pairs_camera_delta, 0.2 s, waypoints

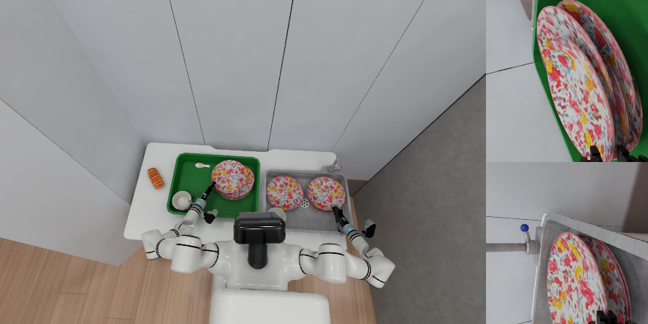R 493 256 1413, -22 -54 81, 13 81 57, 3. L -168 130 1459, 37 -60 71, -39 59 70, 24. Camera 1435, 0 -46 -89

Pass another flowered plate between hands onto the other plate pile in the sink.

R: position x=-3 y=+4 z=+12 rotation rx=+0.4 ry=-0.2 rz=+0.4 grip=-3 | L: position x=+4 y=-8 z=+10 rotation rx=+0.0 ry=+0.1 rz=-0.3 grip=-1
